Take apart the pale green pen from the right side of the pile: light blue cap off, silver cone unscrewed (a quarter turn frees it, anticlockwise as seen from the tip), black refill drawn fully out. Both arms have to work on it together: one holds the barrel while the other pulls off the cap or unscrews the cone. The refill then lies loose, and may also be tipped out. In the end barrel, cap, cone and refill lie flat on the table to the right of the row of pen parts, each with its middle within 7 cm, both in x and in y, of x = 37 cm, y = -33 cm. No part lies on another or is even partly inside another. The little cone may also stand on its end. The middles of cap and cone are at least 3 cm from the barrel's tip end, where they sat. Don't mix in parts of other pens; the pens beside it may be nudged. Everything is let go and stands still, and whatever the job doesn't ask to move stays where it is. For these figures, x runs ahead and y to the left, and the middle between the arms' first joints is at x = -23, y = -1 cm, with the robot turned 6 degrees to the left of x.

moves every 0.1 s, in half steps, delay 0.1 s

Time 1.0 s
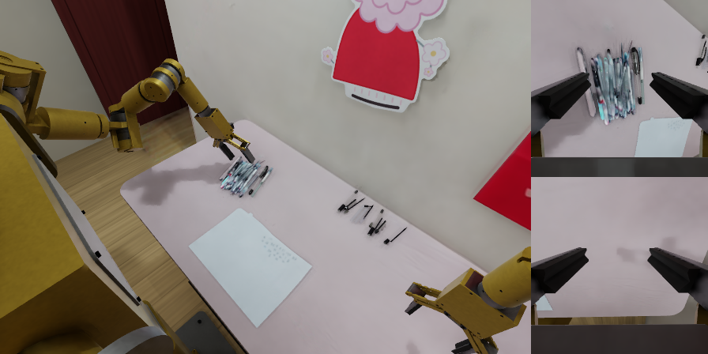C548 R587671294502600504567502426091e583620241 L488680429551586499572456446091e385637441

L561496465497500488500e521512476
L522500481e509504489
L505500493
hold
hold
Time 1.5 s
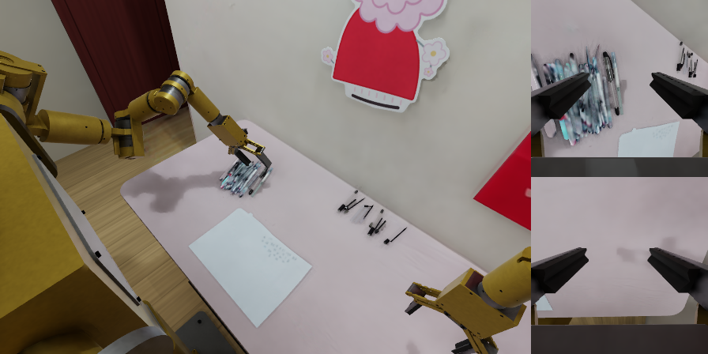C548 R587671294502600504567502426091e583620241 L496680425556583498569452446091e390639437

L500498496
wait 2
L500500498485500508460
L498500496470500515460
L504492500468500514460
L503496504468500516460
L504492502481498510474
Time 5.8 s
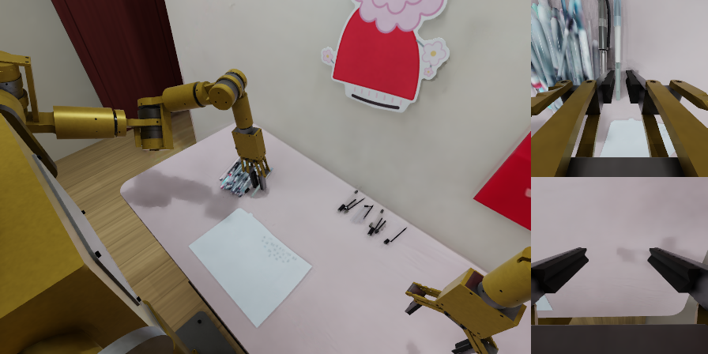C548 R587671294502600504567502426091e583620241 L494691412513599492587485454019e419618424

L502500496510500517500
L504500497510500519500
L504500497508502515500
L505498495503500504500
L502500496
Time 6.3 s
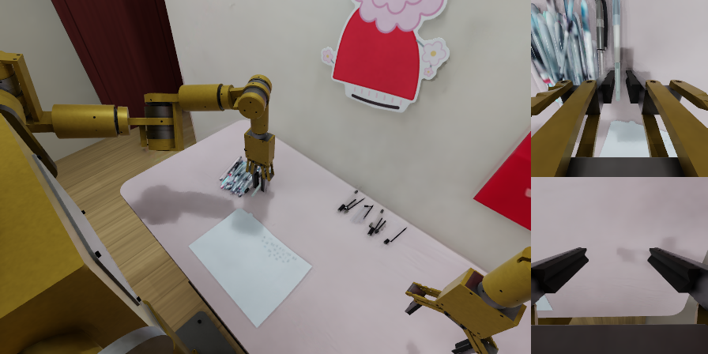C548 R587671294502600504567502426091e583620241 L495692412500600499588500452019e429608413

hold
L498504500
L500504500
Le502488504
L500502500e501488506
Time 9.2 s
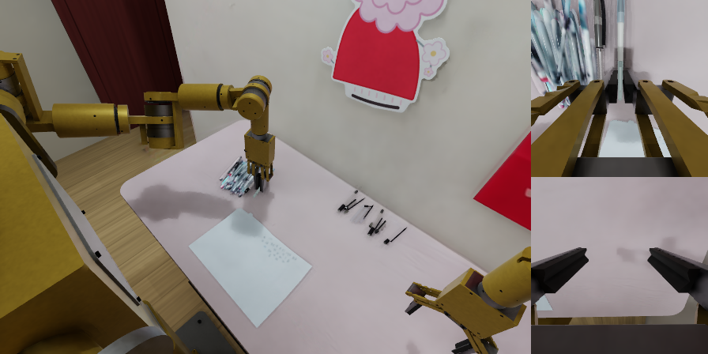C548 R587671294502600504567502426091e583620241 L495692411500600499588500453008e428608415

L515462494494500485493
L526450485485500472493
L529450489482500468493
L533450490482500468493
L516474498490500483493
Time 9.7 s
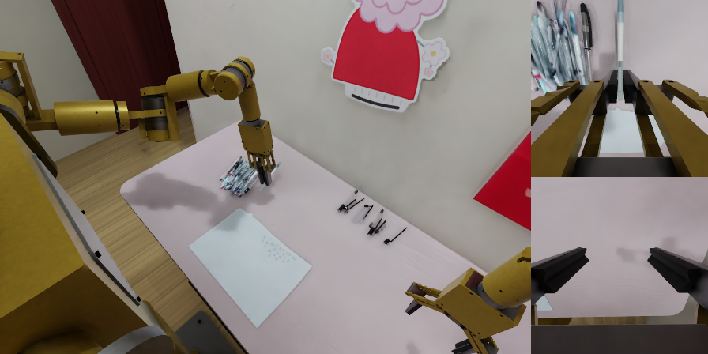C548 R587671294502600504567502426091e583620241 L501680408519598489586478454008e422611425

L500496502
hold
hold
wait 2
L510500483498502498493e503500494
L538502438497506494493e517494480
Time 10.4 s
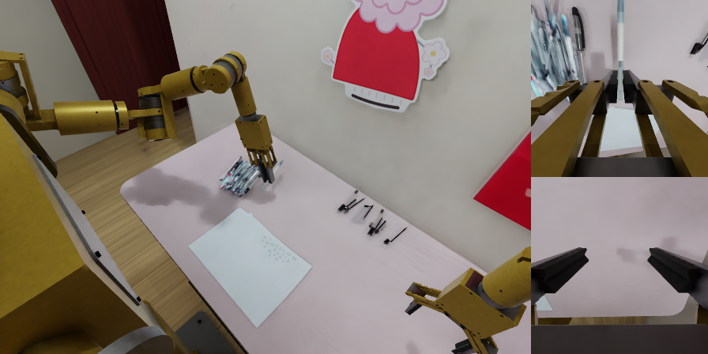C548 R587671294502600504567502426091e583620241 L503677407525596486584472454008e420613428

L565504379493512489493e531484457
L578502334490518487493e542478439
L586496305488518482493e548472423
L582494292488518482493e547470415
L568490303490516483493e539470412
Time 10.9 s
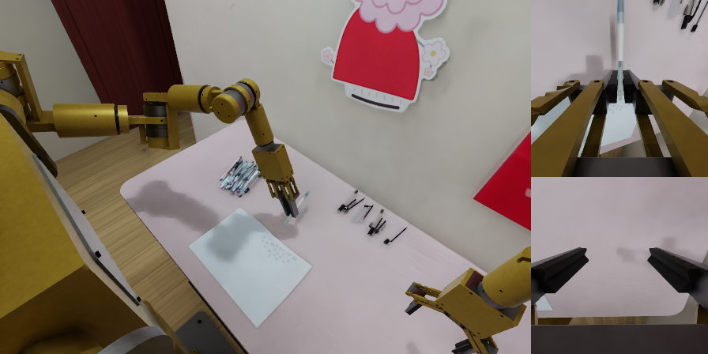C548 R587671294502600504567502426091e583620241 L524678363535589472573455448008e428608414

L551488329492514483493e530474421
L537488363494512485493e520478438
L520492418497506492493e513486459
L508496469e504494480
L501500494
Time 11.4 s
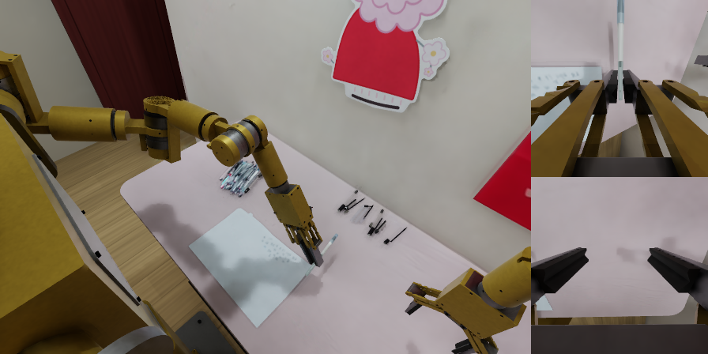C548 R587671294502600504567502426091e583620241 L532675334542584465563445445008e434604400

hold
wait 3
R495502511e497502508
R477508544503500506500e490504533
R453512585505500513500e478506564
R429514618504498517500e464502594
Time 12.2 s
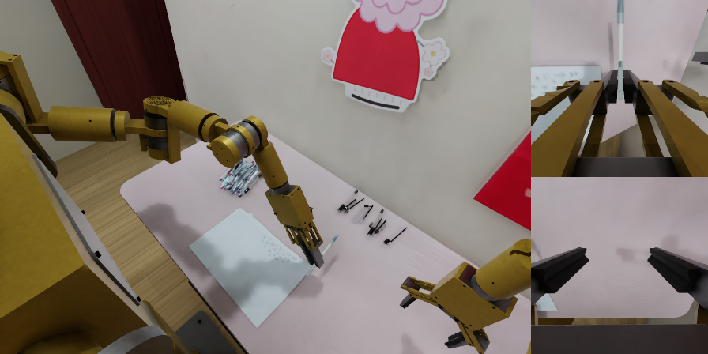C548 R583673302498600505566505425091e579620249 L533675334542584465564445445008e434603399

R408510642502494514500e452492615
R393506648501490510500e438480628
R388500642498488504500e428468626
R390494628494486497500e423456620
R400488609495484491500e423450604
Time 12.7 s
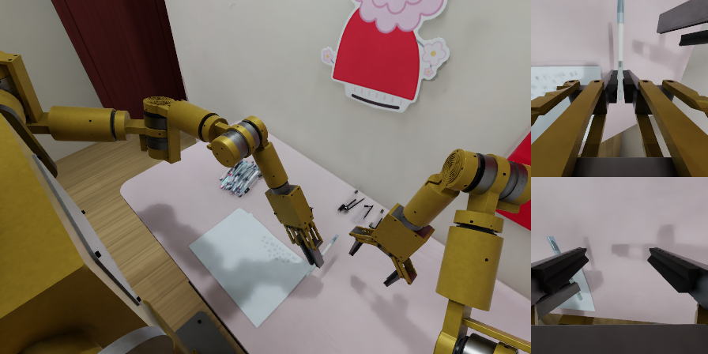C548 R562676333491600504570509429091e567617273 L533675334542584465564445445008e434603399

R417484587497486488500e430452582
R438486561497488488500e440460561
R464488534499492492500e463474536
R484494516e484488514
R495498505
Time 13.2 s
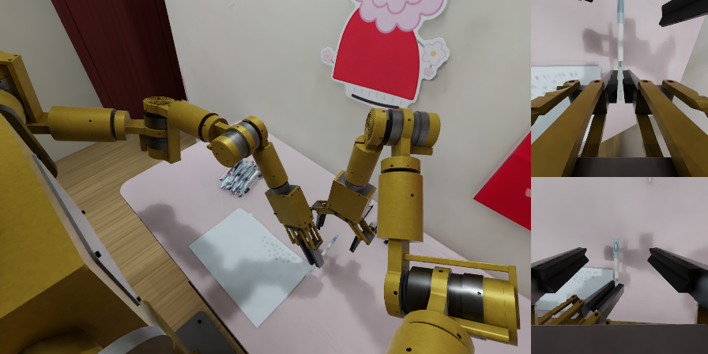C548 R546673350500600500576500436091e553607290 L533675334542584465564445445008e434603399

hold
hold
hold
R502508504500502500460
R503518508498504502460
R502512504498502502460
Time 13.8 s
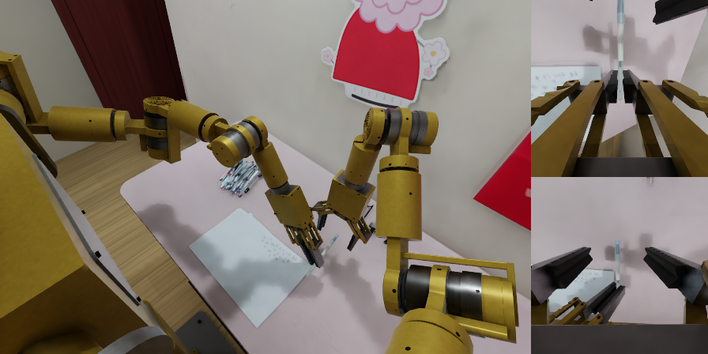C548 R546674351500600500576500435072e552607291 L533675334542584465564445445008e434603399

R498504500500500500460
R498500502500500500460
R500500500500500500468
R500500500500500500487
R500502500500500500491
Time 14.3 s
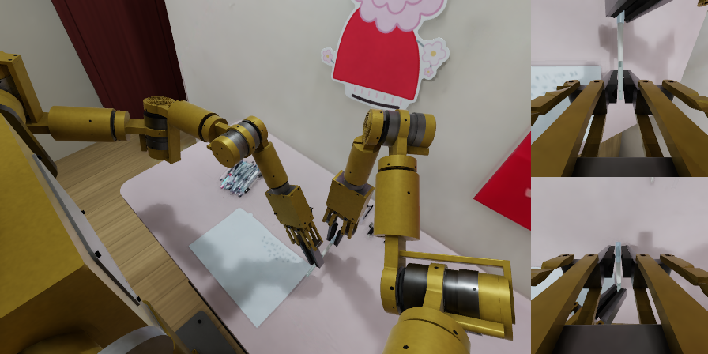C548 R546675351500600500575500434011e552606291 L533675334542584465564445445008e434603399

R507500509500500500491
R514500516500500500491
R516498518
R514498518
R510498515
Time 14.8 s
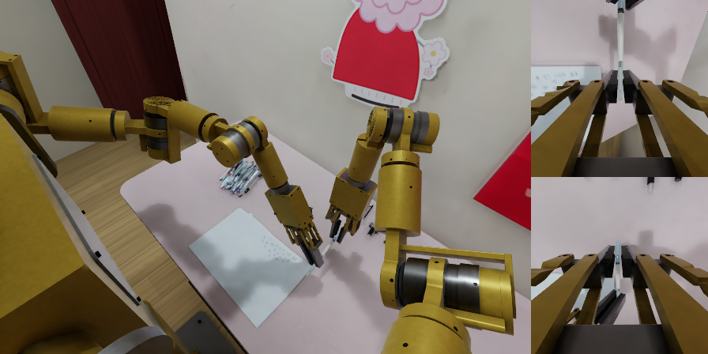C548 R549676354500600500575500434011e551604292 L533676334542584465564445445008e434604399

R510498513
R509498511
R509500511
R507500511
R505498507
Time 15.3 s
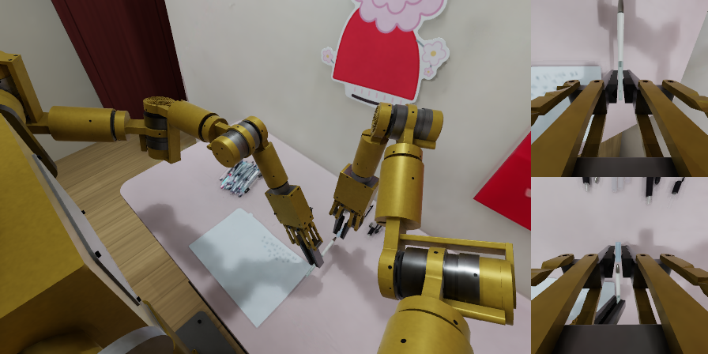C548 R552676358500600500575500434011e550600294 L533675334542584465564445445008e434604399

R513480495
R520466486
R517476492
R506494499
hold
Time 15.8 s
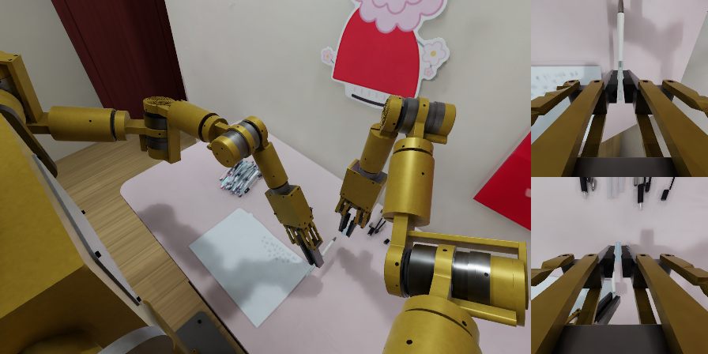C548 R555672357500600500575500434011e551598294 L533675334542584465564445445008e434604399

hold
hold
R517510490e513512492
R565536462501500506491e543542463
R623566418501500508491e573574426
R668584373502502504491e589590394
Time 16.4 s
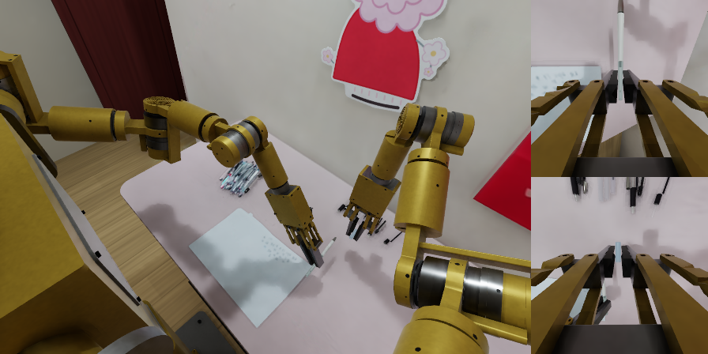C548 R564675352497600501577503436011e556602289 L533675334542584465564445445008e434604399

R684580343498504498491e588586376
R668562341497504494491e569564383
R610534388497504494491e542538420
R549516445497504496491e516516464
R510506487
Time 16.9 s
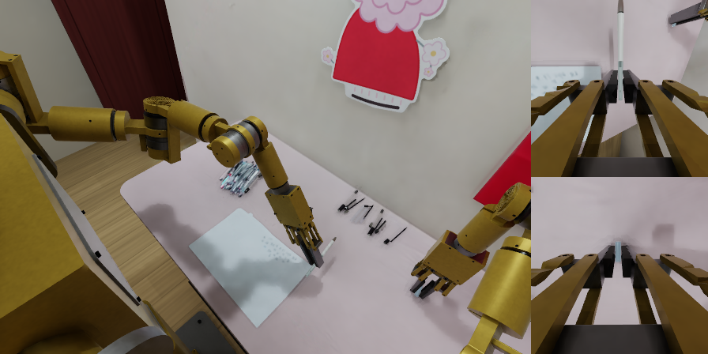C548 R600689321500600501576501435011e573618265 L533675334542584465564445445008e434604399

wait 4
R500502500
R500502498
R498504498
R500504500
R500504500
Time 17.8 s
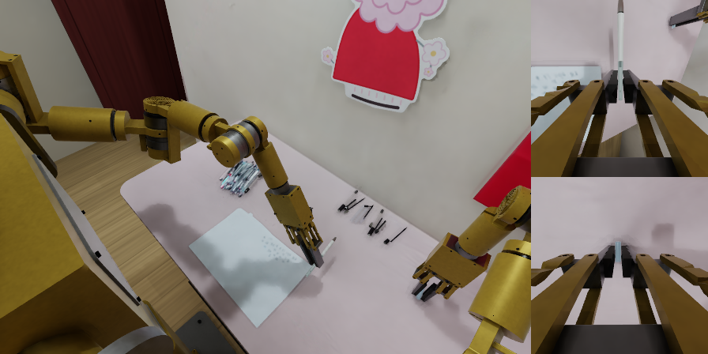C548 R600690320500600500576500435011e573619264 L533676334542584465564445445008e434604399

R500504500
hold
R500504500
hold
R500504500
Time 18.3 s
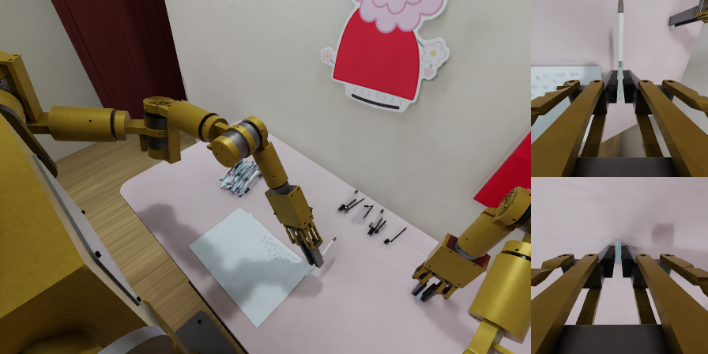C548 R600691320500600500576500435011e573619264 L533676334542584465564445445008e434604399

hold
R500504500
R498504500
R498504500
R500500500
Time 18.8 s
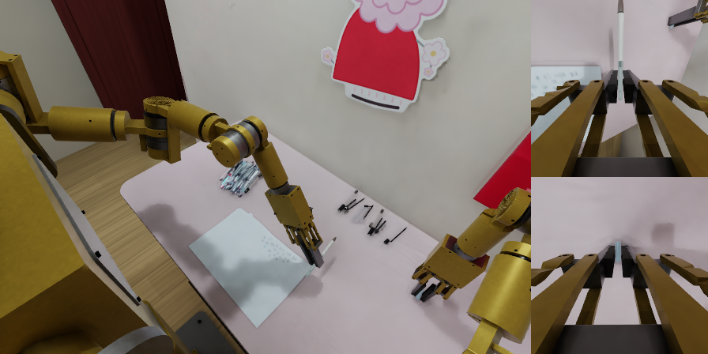C548 R600691320500600500576500435011e573619264 L533676334542584465564445445008e434604399

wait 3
R500498500500500500540
R500498500500500500540
R500486500500500500540
R500472500500500500540
R484454512500500500540
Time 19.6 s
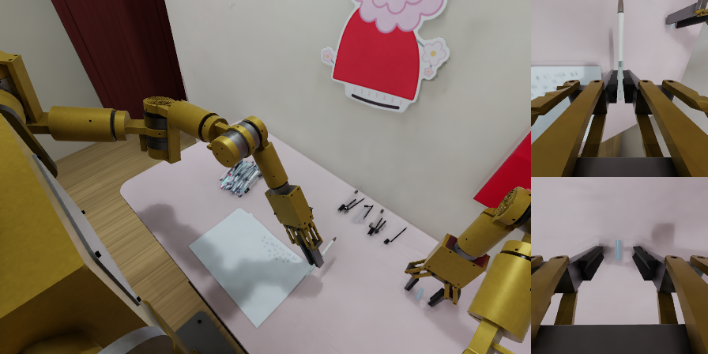C548 R600689320499600500576500435061e573618266 L533676334542584465564445445008e434604399

R469440522500500500530
R462434530502500498514
R462434532
R479462520
R495486509
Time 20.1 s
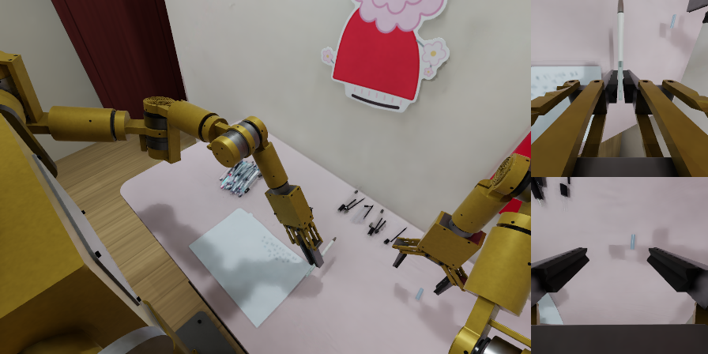C548 R592676325500600500576500435090e572613271 L533676334542584465564445445008e434604399

hold
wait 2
R475502521e488498515
R411506570500500504500e460494552
R339506615e423488585
R297498629e399480599
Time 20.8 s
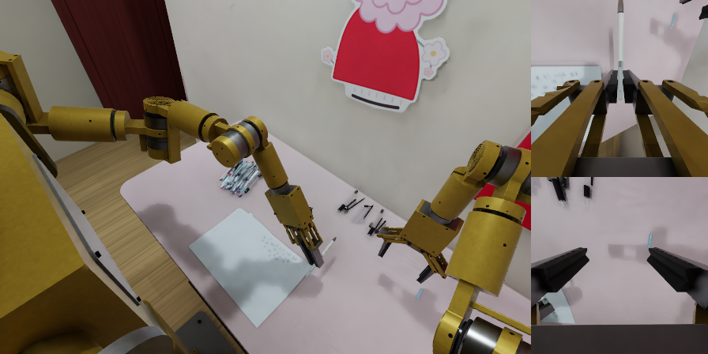C548 R580676334499600500574500433090e566611277 L533676334542584465564445445008e434604399

R308490608502494498500e401476585
R367490567500494498500e429480556
R442492529e467488524
R487496508
hold
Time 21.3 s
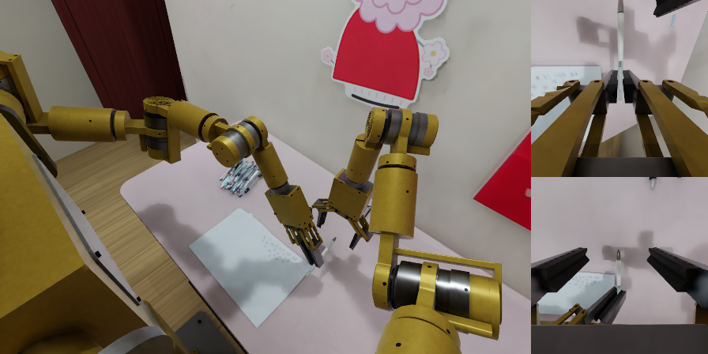C548 R547675353499600500576500435090e549607293 L533676334542584465564445445008e434604399

hold
hold
R500500500500500500460
R500502500500500500460
R500502500500500500460
R500500500500500500460
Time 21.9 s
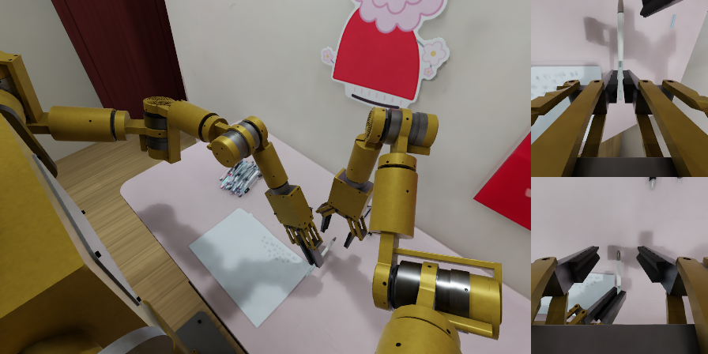C548 R547675353499600500576500435053e549607293 L533676334542584465564445445008e434604399

R500500500500500498460
R500500500500500500469
R500500500500500500488
R500500500500500500495
R500500500500500500495
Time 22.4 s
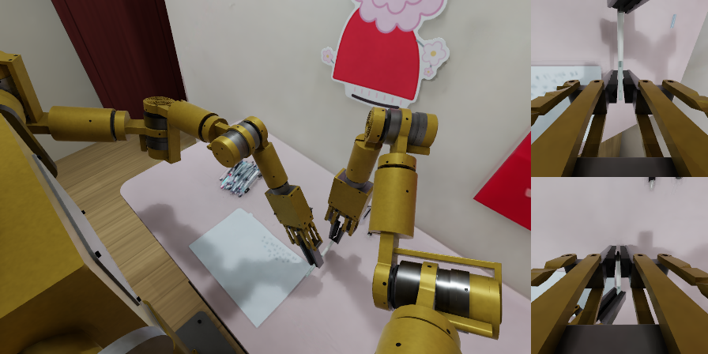C548 R548675353500600500576500435007e550608292 L532676334541584465564445445008e433605401

R500500500500502500495
R500500500511500511495 L500500500489500491493
R500500500523500525495 L500500500480500479493
R509506493525504529495 L495510507479500475493
R507508493523502529495 L495508507479500475493
R507508493521502527495 L493514509481500478493e439572557
R507508493523502529495 L495510505479500475493e436572545
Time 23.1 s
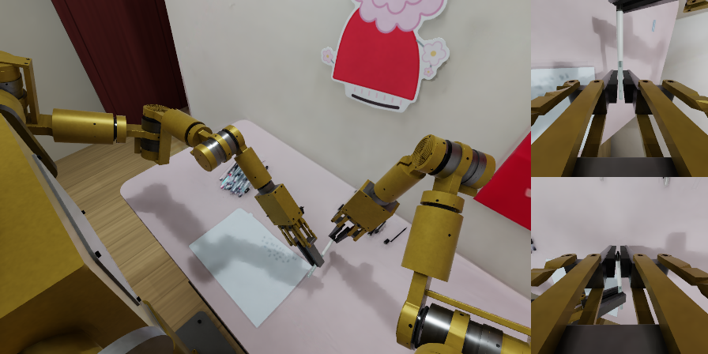C548 R547674354478596519573529438007e559619280 L533675333557567452551426457008e422621415

R507508493523502529495 L493516511481500478493
R507508491523504529495 L493516509478500479493
R507510491521504529495 L493514505478500479493
R505510493521502529495 L495510505479498477493
R505508495523502529495 L493516505479498477493
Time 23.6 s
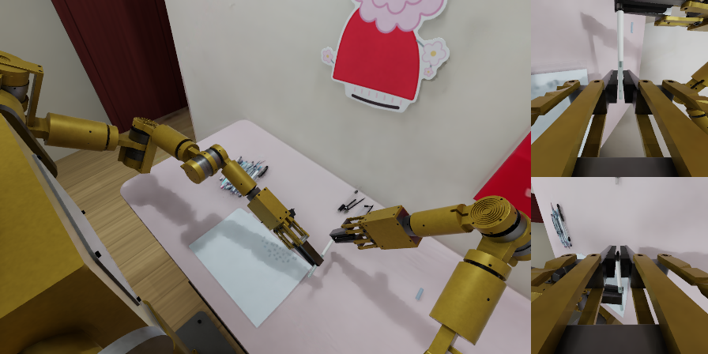C548 R547674354454579540561561449007e564632266 L533675333569540441530409473008e407636422

R503510492523502529495 L493516505479500477493
R508512499510502517495 L494512503489498489493
R513508508499502506495 L495510509e488514497
R512498514 L491500493e478534483
R510498513 L491502489e486522484
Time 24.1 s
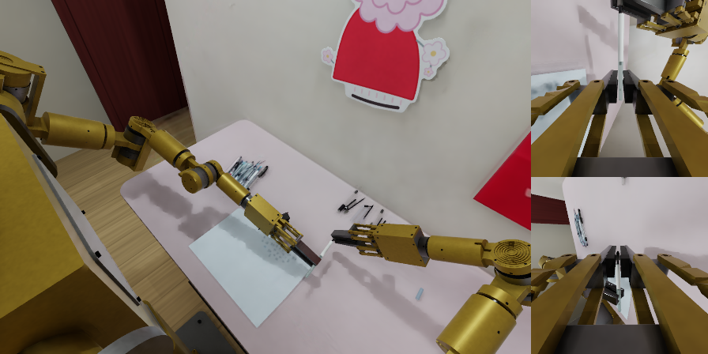C548 R549675354442565549549576457007e564637260 L532675333574524438518403484008e402639425

R509498511 L491502489
R509498509 L493500491
R509498509 L493500491
R505500507 L497500494
R511482495 L506484487
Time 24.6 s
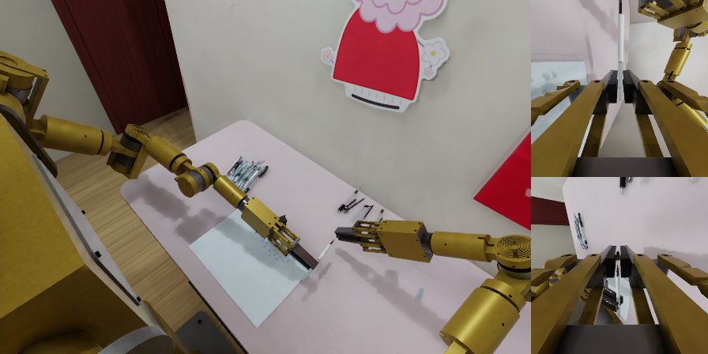C548 R551675357442565549549576457007e565634262 L530675331574524438518403484008e399643422

R516468484 L516468482
R513478490 L512474485
R506494499 L503490492
hold
hold
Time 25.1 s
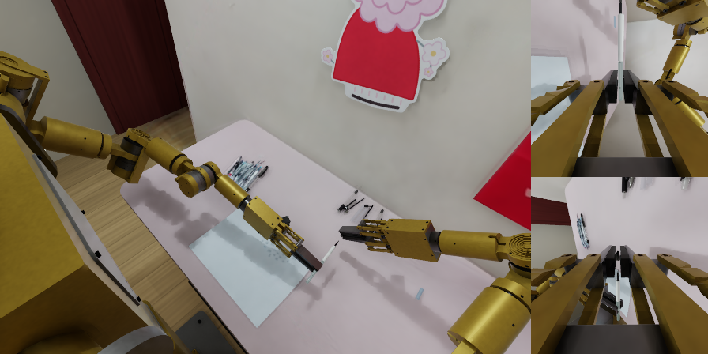C548 R553672355442565549549576457007e567632262 L532671328574524437518403484008e400644419

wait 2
R510516483493498491495e504498497
R539556442473494471495e515484492
R585588393454494448495e528470485
R636584357444496433495e537462480
R668556343442500429495e537456476
R659516366455504436495e533460480
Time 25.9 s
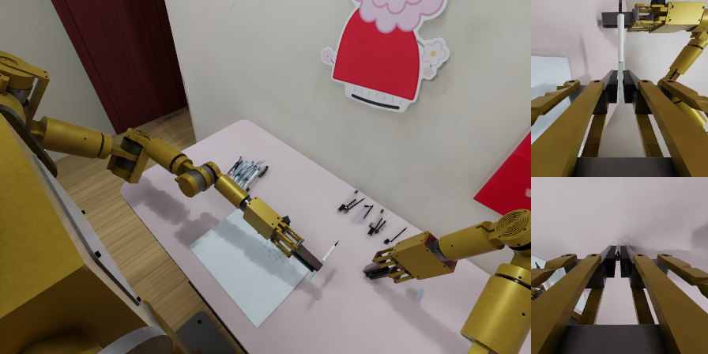C548 R579690326481597513575523438007e572626259 L532671328574524437518403484008e400644419

R607492418473504458495e520474484
R542494469490500485495e509488495
R508496497
hold
hold
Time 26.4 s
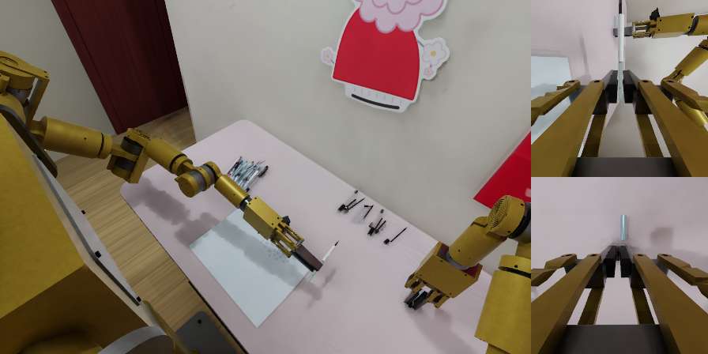C548 R593690315500600500576500435007e576621256 L532671328574524437518403484008e400644419

hold
R500502500
hold
R500504500
R500506500
R500506498
R500504498
R500504500
R500506500
R498504500
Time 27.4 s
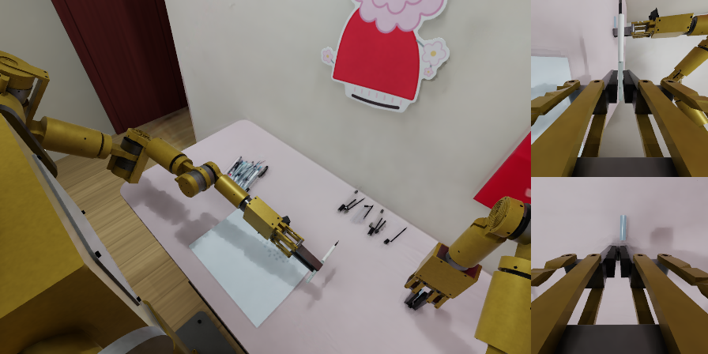C548 R593691315500600501576500435007e576622256 L532671328574524437518403484008e400644419

hold
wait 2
R500500500500502500540
R500498500500502500540
R500486500500500500540
R500474500500500500540
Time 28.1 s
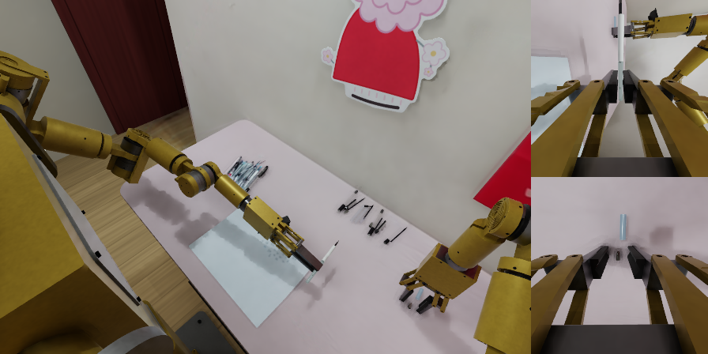C548 R593691314500600500576500435039e576621257 L532671328574524437518403484008e400644419

R482448516500500500540
R462426532502500498533
R455418543502500498517
R453418541502500500506
R472452529
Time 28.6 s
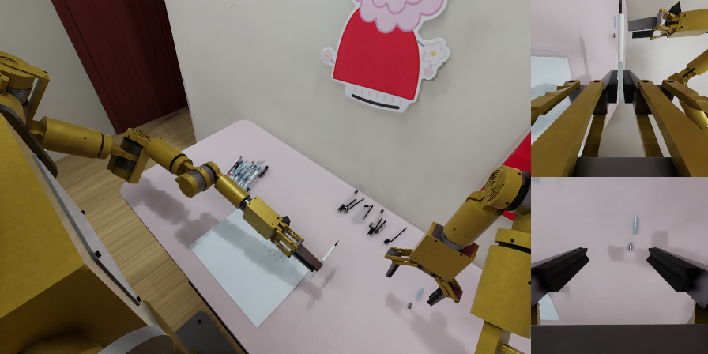C548 R584674320499600500576500435090e575616264 L532671328574524437518403484008e400644419

R492484513
hold
hold
R480502518e490498517
R428506562500500502500e463494552
R368504605e433486589
